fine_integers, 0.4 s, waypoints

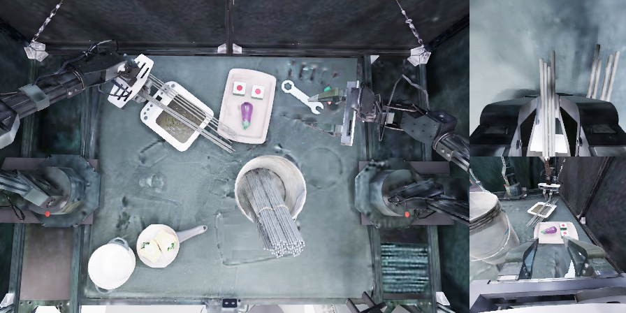R 201 -205 164, 14 93 -34, 99 -14 1, 52. L 281 250 35, 0 0 -100, 84 -54 0, 13. Camera 3 -2 882, 12 -2 -99, 1 -100 2
20135,-20536,16422,-15835,-13760,-11158,5182,28089,25025,3489,27574,14982,-28,1344

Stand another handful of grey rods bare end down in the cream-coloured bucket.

20132,-20543,16410,-15836,-13762,-11182,5220,28077,25019,3486,27557,14993,-36,83
